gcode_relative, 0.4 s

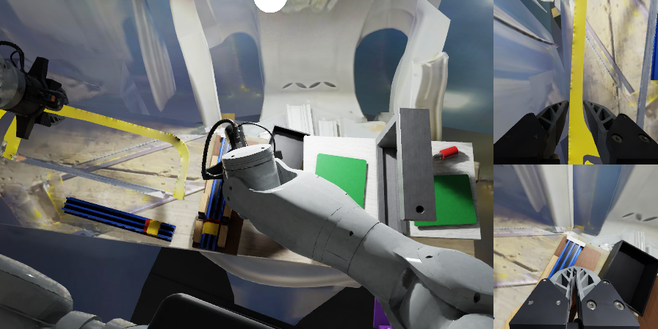R 354 143 53, 36 26 -90, 58 -81 -1, 0. L 320 504 88, 23 -14 -96, -97 -12 -21, 24. Camera 88 22 992, 27 10 -96, 35 -94 0

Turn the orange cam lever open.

T1 G91 G1 X3.8 Y-34.0 Z-1.8 A0.0 B0.0 C-0.2 S0.0
T2 G91 G1 X-8.1 Y18.8 Z-29.6 A1.9 B10.9 C3.6 S0.0
